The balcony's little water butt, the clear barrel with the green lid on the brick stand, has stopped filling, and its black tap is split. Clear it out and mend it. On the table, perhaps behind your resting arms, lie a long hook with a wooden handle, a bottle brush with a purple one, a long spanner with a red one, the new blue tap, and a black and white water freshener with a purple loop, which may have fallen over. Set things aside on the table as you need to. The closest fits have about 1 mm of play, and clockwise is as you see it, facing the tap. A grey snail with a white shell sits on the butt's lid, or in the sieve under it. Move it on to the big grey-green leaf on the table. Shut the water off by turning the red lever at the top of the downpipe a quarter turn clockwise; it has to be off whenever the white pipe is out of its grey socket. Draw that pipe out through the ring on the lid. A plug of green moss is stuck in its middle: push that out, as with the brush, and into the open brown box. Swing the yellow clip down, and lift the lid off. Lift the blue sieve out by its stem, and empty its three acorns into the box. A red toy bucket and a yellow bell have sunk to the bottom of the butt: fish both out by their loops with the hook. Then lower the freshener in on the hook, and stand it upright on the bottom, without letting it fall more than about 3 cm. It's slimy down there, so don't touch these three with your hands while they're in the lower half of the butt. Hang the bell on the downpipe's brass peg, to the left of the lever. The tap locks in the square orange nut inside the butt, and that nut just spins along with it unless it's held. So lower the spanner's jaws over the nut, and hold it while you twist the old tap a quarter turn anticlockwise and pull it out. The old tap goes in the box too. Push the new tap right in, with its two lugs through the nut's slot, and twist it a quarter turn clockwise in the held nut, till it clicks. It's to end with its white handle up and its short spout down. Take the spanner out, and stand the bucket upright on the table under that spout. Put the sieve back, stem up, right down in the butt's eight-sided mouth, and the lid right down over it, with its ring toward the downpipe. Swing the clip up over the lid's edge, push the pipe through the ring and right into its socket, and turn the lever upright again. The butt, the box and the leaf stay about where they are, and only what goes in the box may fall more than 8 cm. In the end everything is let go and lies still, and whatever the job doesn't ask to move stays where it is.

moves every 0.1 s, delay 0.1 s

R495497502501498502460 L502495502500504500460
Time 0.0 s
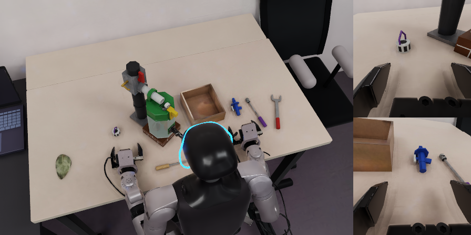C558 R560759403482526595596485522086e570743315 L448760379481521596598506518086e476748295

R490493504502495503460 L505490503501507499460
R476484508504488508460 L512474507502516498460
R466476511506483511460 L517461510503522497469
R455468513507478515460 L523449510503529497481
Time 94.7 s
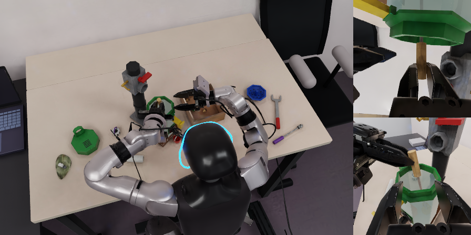C558 R493715398402518499499504600042e564723368 L483715397510538592401511507013e443697327

R498494501503503500500 L499496500
R499496501 L499492500
R500497502 L500490500
R501497502 L500489500
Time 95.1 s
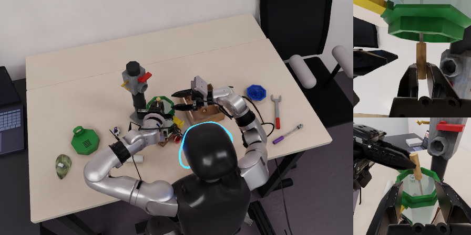C558 R492713398402519502502501600042e563723368 L482713397510537592401510507013e443696326

R501497502 L500486497
R501497502 L500483495501500500490
R501497502 L500479492502499501490
R501497502 L501478490503499501490
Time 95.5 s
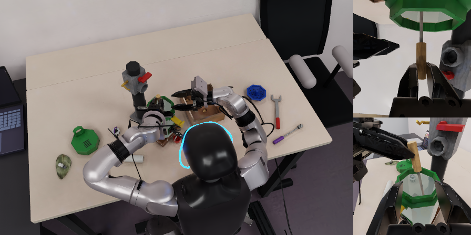C558 R492714398402519502502501600042e563723368 L482708397510536593401509507013e443694326

R501497502 L502476488503500501490
R501497502 L501476488503500501490
R500498502 L501476489503500502490
R500500501 L501477489503500502490
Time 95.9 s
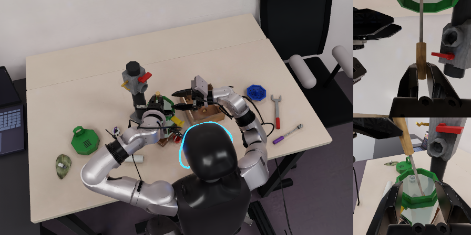C558 R492713398402518502502501600042e563723369 L483699393508531595400506507013e443690323

L501475490
L502473491502499501490
L501472493501499501490
L501472493501499501490
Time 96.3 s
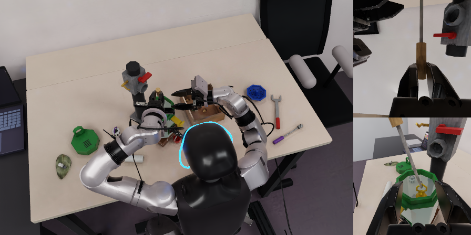C558 R492713398402518502502500600042e563723369 L484689390507526596400503507013e444686322

L501472494501499501490
L501473494501499501490
L500478499497499501490
L500483503494499500490
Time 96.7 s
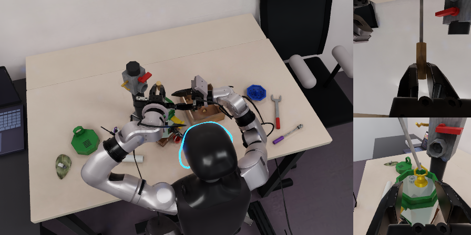C558 R492713398402518502502500600042e563723369 L484678387506523597400499506013e446682323

L499490508491499500490
L498497510489499500490
L497500509491499499490
L497502506493499499490
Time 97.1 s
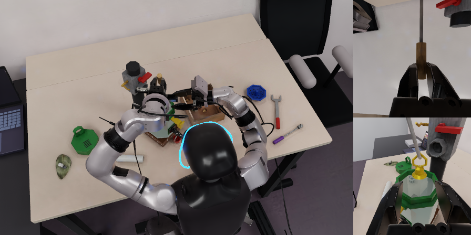C558 R492713398402518502503500600042e563723368 L485673390505530595400499506013e450678326

L497502503495499499490
L499502501
L499503501
L500503501
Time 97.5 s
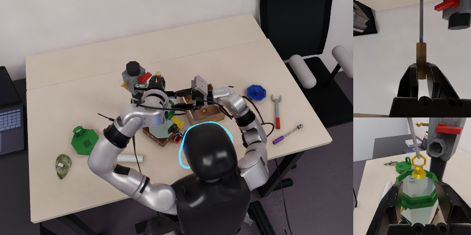C558 R492713398402518502503500600042e563723368 L484672391505534594400500505013e451677328

L500502501
L500502500
L500502500
L500502500
L500502500
L501502500
L501502500
L501502500
L500502500
L500502500
L501502500
L501502501
L501502501
L500502500
hold
L500502500
L501502500
L501502500
L501502500
L501502500
L501502500
hold
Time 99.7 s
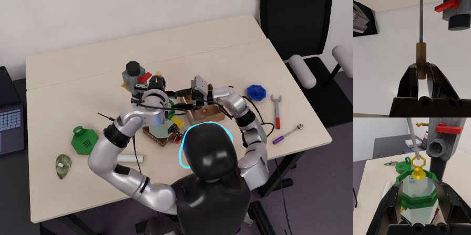C558 R492713398402518502503500600042e563723368 L484673391505534594400500505013e451677328

hold
hold
hold
R494502500500501500500
R487503500500503500500
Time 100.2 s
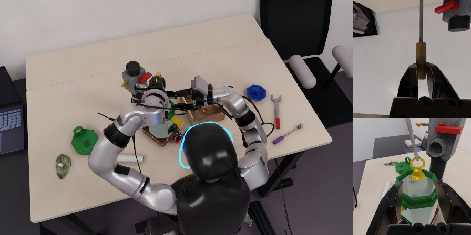C558 R492713398402518503503500600042e563723369 L484673391505535594400500505013e451677328

R482505500
R481505500
R482505501
R482505502
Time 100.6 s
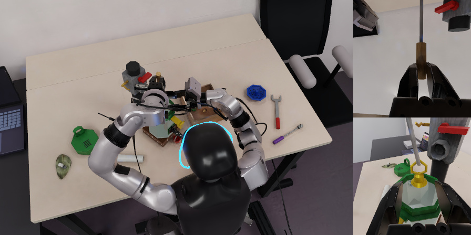C558 R486714398402518505505501600042e559724369 L484673391505535594400500505013e451677328

R484504502
R487503502
R492502501
R496501500
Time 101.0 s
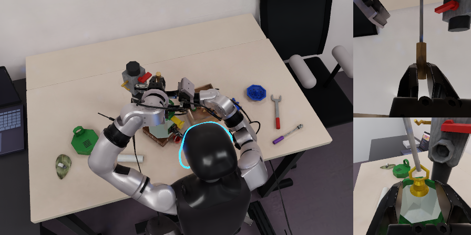C558 R481715399402518505505501600042e555724370 L484673391505535594400500505013e451677328

R498500500501501500460
R499499500501500500460
R499499499500500500473
R499499499500500499483
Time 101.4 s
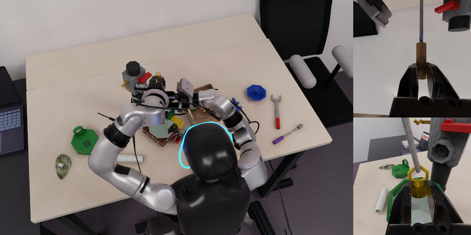C558 R481716399402518506506501600017e555725370 L484673391505535594400500505013e451677328

R499500499500500499483
R499499499500499500483
hold
hold
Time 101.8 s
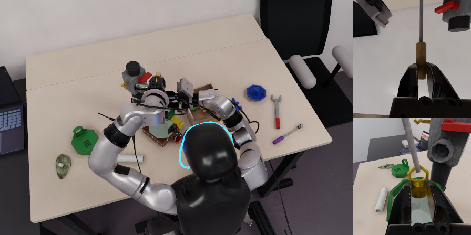C558 R481716399402518506507501600017e555725370 L484673391505535594400500505013e451677328

L497501500500501498490
L493502500500502495490
L490503500500502492490
L489502500501502491490
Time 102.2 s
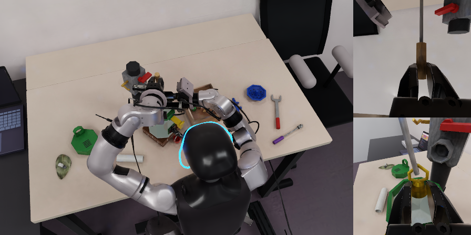C558 R481716399402518506507501600017e555724370 L483674391507536593400505506013e450678327

L489502500501502491490
L489501501501503491490
L489501500501503491490
L488501501501502491490
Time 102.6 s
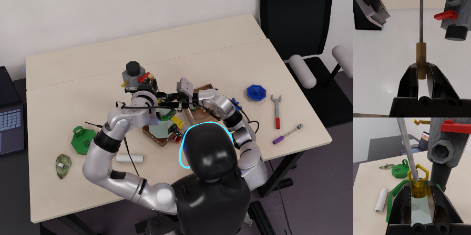C558 R481715399402518506506501600017e555724370 L479675391514535593402517509013e447681324

L494501500501502494490
L500500500501501496490
L506499500
L509499500
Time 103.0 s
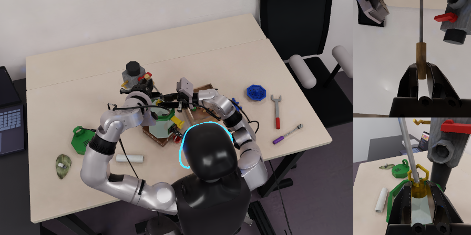C558 R481715399402518506506501600017e555724370 L477676391518533593403524510013e445683322

L510498500
L511497499
L507493499500501501490
L505489499
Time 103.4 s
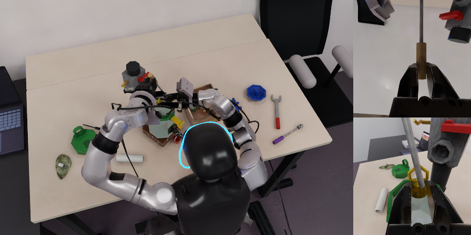C558 R481715399402518506506500600017e555724370 L480674391518532593403524510013e446682323

L503486499499500503490
L501485499499499504490
L495485499499498508490
L489484500499497512490
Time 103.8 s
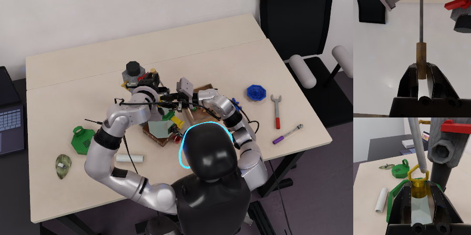C558 R481715399402518506506500600017e555724370 L482668391516532593403520510013e449678325

L480496501498496512490
L472509502497495511490
R500497499499500504490 L460528502495495504490
R500493498498499508490 L455540502493496498490
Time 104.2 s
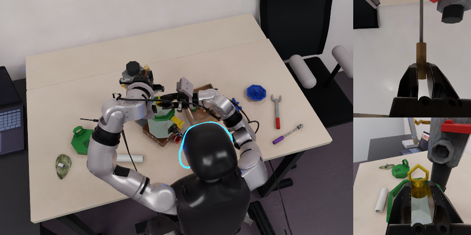C558 R480715399402518506506501600017e554725369 L475667391510536593401510506013e450677325

R500483496491499519490 L454547500493498494490
R501474495485500527490 L458547499493500494490
R498470496474504527490 L456545501494500497490
R495468498467508522490 L455544504495499499490
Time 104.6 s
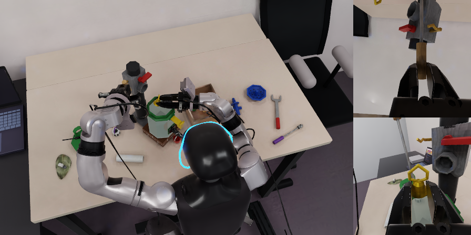C558 R479710397400496505504515599017e551729366 L458685391509545589402519501013e444685319

R489478496470510508490 L454541505496499501490
R486489497476512496490 L455537505498500503490e495516498
R483497498488515485490 L461529504500502504490e497514500
R481503498495518480490 L464524503501503505490
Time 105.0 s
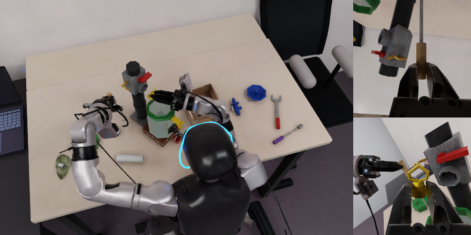C558 R475701397403490522515547587017e539731363 L442703392510552585402521499013e442691317

R480508501505523475490 L472515502502504506490
R479509502510526473490 L477516501500504507490
R482509503515527473490 L485513499499503506490
R484508501517526476490e480489491 L490509499500502504490
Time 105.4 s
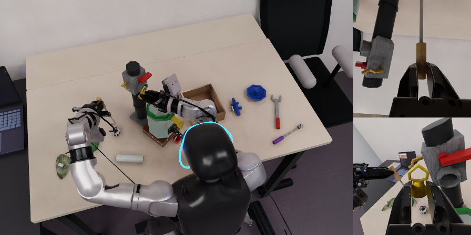C558 R467701397413513548549535579017e525725361 L433709393511552585401516503013e441694317

R490508501516523480490e488494493 L495504499
R491505498514519485490 L497500499
R493503497510513491490 L499499499
R495502498507509494490
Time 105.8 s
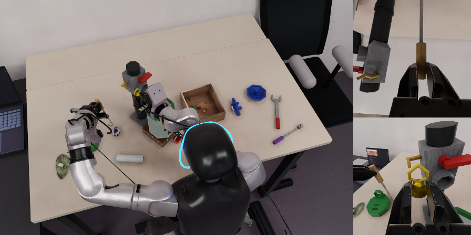C558 R463703397432520571573509567017e520722358 L432711393512552585401515505013e441694317

R498501499504505497490 Le501494497
R498501498503502498490 L499499499e501494497
R499501498
R499501497 L501503498
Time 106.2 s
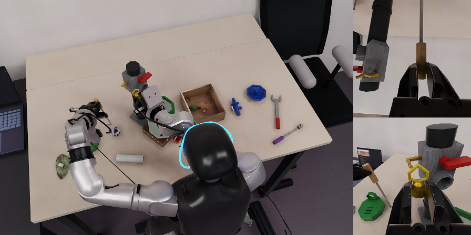C558 R463703398437519576578504563017e518722357 L431711393510552585401513504013e441693316

R499502498 L501499499
R499502498 L501498499
R499502498
R500502498 L501499499
R500502498 L501498499
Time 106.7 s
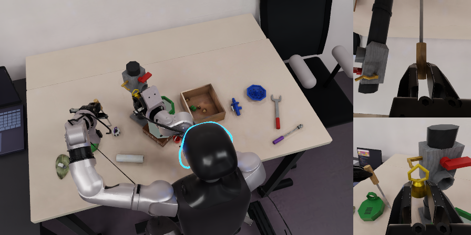C558 R462703397437518576578504563017e518722357 L431711393510553584401513504013e441693316

R500502499 L502498499
R499501499 L501499499
R499501499 L501498499
R500501499 L501498499
L501498499
L501498499
L501498499
L501498499
L501498499
L501499499
hold
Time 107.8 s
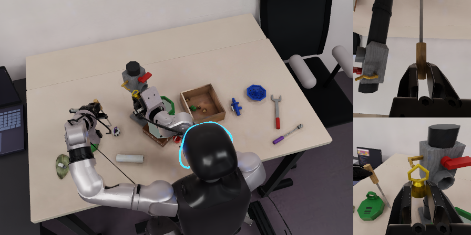C558 R462703397437518576577503563017e518722357 L431711393510553584401513504013e441693316

hold
hold
R498501502
R496501503
R493501506
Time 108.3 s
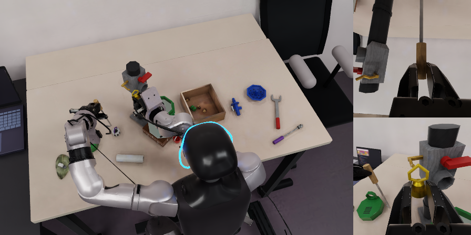C558 R462703397438518576578503563017e518722357 L431711392511552584401513504013e441693316

R491500508500501501490
R491500508
R491500508
R492500508
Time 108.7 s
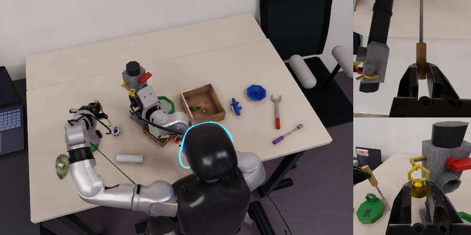C558 R459704399438519576578503563017e518721358 L431711393511552585401513504013e441693316

R493500508
R493501507
R493502507
R495503506
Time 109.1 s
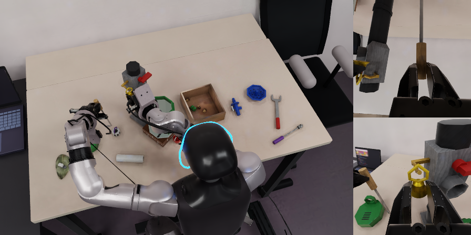C558 R456705401438519576578504563017e518719358 L431711393511552585401513504013e441693316

R497502505
R499500503
R500499502
R501499502500501500514
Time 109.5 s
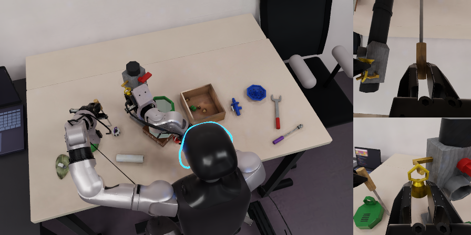C558 R455706402438519576578503563017e518719358 L431711393511552585401513504013e441693316

R501499502500501500514
R501499502500501500511
R501498502
R501498502
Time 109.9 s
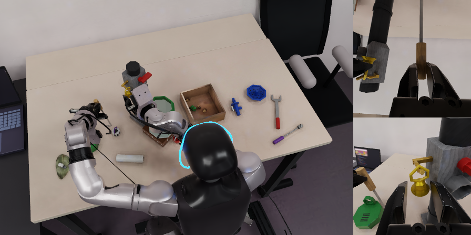C558 R455707402438519576578503563029e518719358 L431711393511552585401513504013e441693316

R501498502
R501498502
R504497497
R507497493
R512496485
R514497480 Le501494499
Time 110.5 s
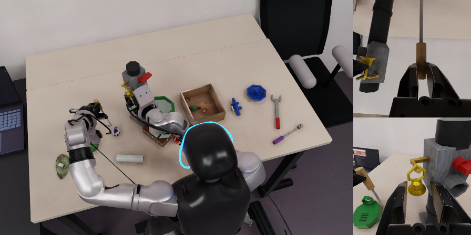C558 R457706401439518577579503561030e518720358 L431711393511552585401513504013e441693316

R519497486500492502530 Le501494499
R523498496500486502530
R527501505498478505517 L505506501
R527504507495472507500 L510501503499499499490
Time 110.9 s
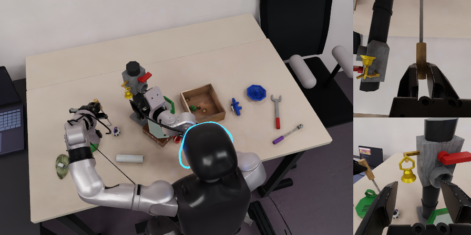C558 R465706399432518571573504568058e524725359 L431711393511552585401513504013e441692315

R527506508492472509500 L521501506
R524506505491472509500 L530501508500501500490
R524505504490474510500 L524512507
R527506506490476510500 L513523504
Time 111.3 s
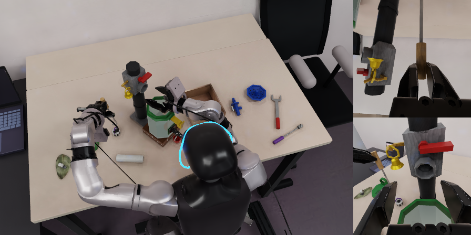C558 R475709403413517546548515586059e541727367 L437712394510553584401513504013e441692315

R530506505490478511500 L503523502
R532506505491479511500 L501519501
R536509506493481511500 L500513502
R538513505494481510500 L500510501
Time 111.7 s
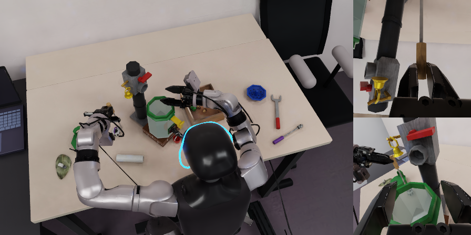C558 R486713405402511519521529593059e556725369 L439720395511553584401513505013e441694314

R538524504497482506500 L500505501
R537534503501483502500 L500503501
R527544502506486497500
R519548501510488492500
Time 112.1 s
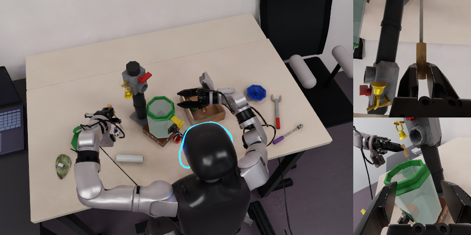C558 R498723406400506496499533594059e563724368 L439722395511552585401513505013e441695314

R511542500510492491500
R508534500510494491500
R505520501507496495500
R504512502505497496500
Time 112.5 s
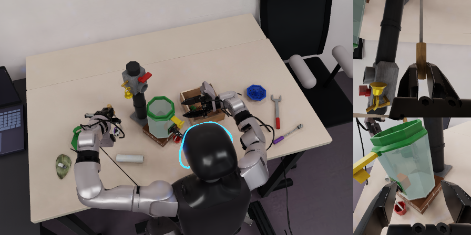C558 R502738405403518487491524597059e562724368 L439722395511552585401513505013e441695314

R502504502503499499500
R502499502
R501496502
R501497502
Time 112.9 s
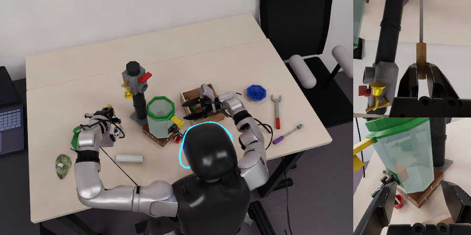C558 R502741405403521485490521597059e561724368 L439722395511552585401513505013e441695314

R501496502
R502496502
R502496502
R502496502
R502496502
R502496502
R502497502
R502497502
R502497503
R502497502
R502497502
R502496502
R502496502
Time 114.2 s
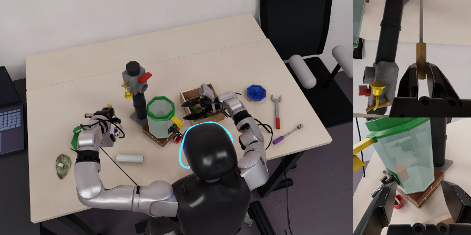C558 R502741405404521485489521597059e561724368 L439722395511552585401513505013e441695314

R502496502
R502496502
R502497503
R502497503
R503497503
R502496502
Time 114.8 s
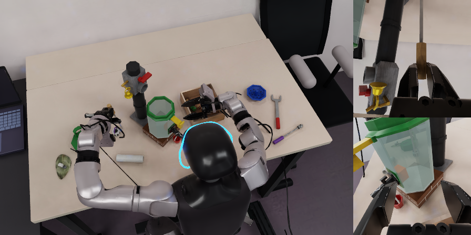C558 R502742405403521485490521597059e561724368 L439722395511552585401513505013e441695314

R502496502
R502496502
R502496502 L499501499
R502496502 L498501499500499500490
R502496502 L495501499
R502496502 L492502499
R502496502 L490501499
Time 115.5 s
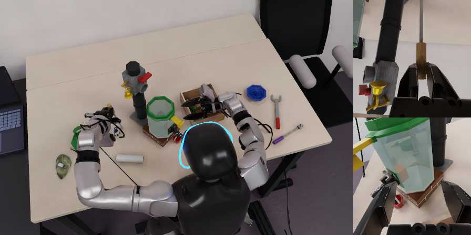C558 R502742405403521485490521597059e561724368 L439722395511552585401514505013e441695314

R502496502 L490502499
R502496502 L491502499
R501496502 L491501499
R501496501 L491501499
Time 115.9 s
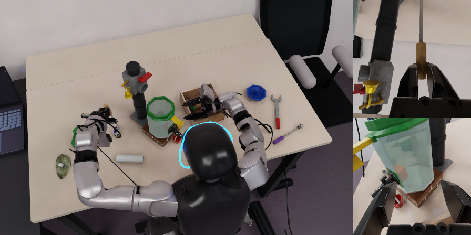C558 R502741405403521485490521597059e561724368 L436722395511552585401514504013e441695314

R501497501 L492501499
R501498501 L494502499
L497501500
L501498499499500502490
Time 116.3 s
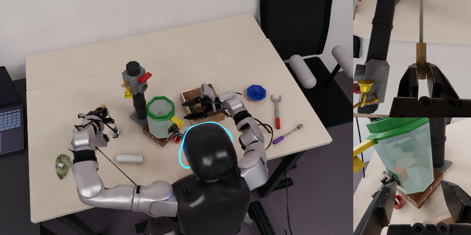C558 R502741405403521485489520597059e561724368 L434722395511552585401514504013e441695315

L503496499499500503490
L505494499499500505490
L506492499500499506490
L507490498500499506490
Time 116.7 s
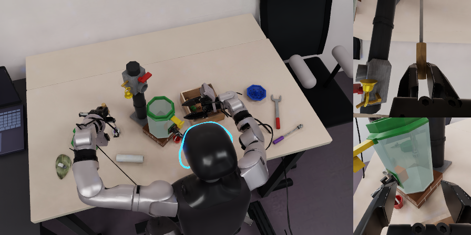C558 R503741405403521485490521597059e561724368 L435721395509553585401510504013e441695315

L508490498500500506490
L510490499500500506490
L509490499500500506490
L506485499500500504490
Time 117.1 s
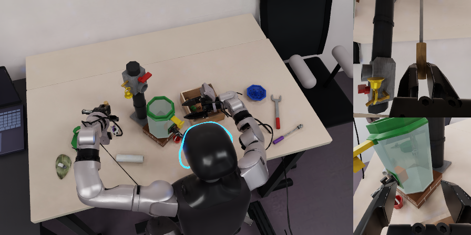C558 R503741406403520486490521597059e561724368 L438717395504553585400502504013e441693314

L503479499
L505475495501503499490
L508474492502507498490
L517468484504513498490
